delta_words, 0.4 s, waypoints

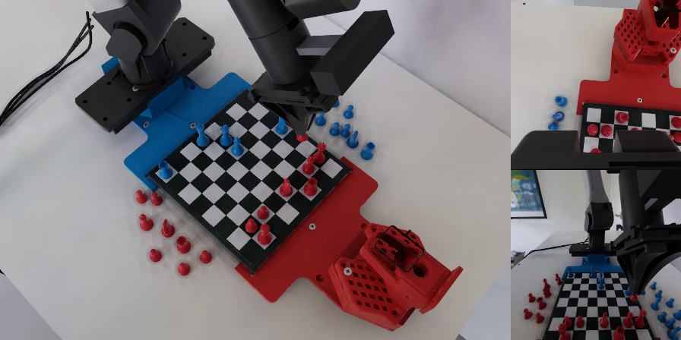R 57 490 309, 46 81 -36, -61 0 -79, 5. Camera 560, 0 89 45, 100 0 0

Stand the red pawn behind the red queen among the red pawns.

R left 78 up 28 near 140 tipnear 2 cw 12 tipright 1 close 5
